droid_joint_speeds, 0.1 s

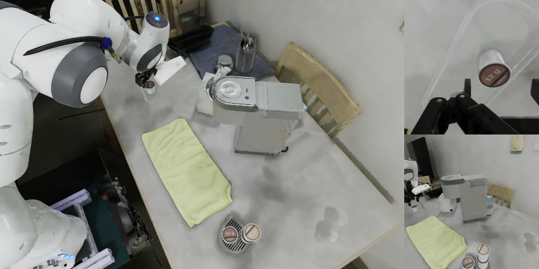R joints 12 35 25 -110 5 146 -82, 488 419 83, -12 28 -95, -94 -34 2, 74. Camera 291 -336 888, 27 44 -86, 86 -51 0

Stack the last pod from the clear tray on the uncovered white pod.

[0.00, 0.00, 0.00, 0.00, 0.01, 0.01, -0.01, 0.17]
